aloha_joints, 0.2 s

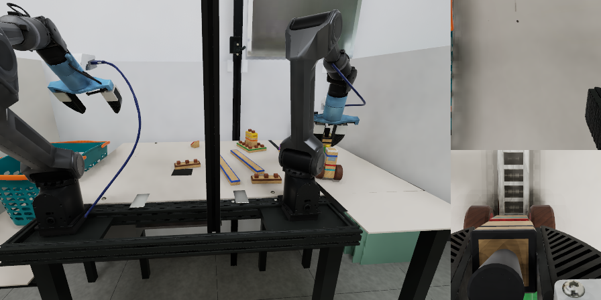R joints -49 82 -52 14 49 -40, 238 -483 101, 33 -10 -94, -28 -96 1, 31. L joints 10 42 -47 -16 60 20, 222 273 231, 67 -9 -74, -11 -99 3, 95. Camera -494 -54 318, 95 -8 -31, -9 -100 0
[0.171, 0.725, -0.824, -0.275, 1.053, 0.345, 0.99, -0.847, 1.423, -0.913, 0.252, 0.850, -0.690, 0.32]

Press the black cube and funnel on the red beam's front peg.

[0.171, 0.725, -0.824, -0.275, 1.053, 0.345, 1.00, -0.848, 1.415, -0.892, 0.255, 0.828, -0.689, 0.00]
